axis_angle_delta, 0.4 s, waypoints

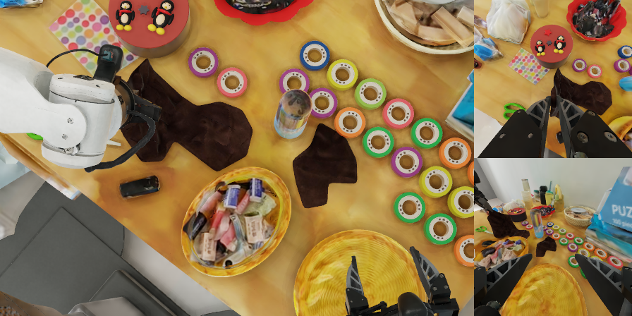R 372 -303 177, 59 59 -55, 71 -71 -1, 82. L 354 153 135, 33 14 -93, 39 -92 0, 9. Camera 238 -145 1252, 13 9 -99, 58 -81 0

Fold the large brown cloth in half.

right position: 0.0 0.0 0.0; rotation: -0.98 0.11 0.17 0.1
left position: 1.1 -4.6 1.6; rotation: 0.34 -0.10 -0.94 11.2; gripper: 0.0
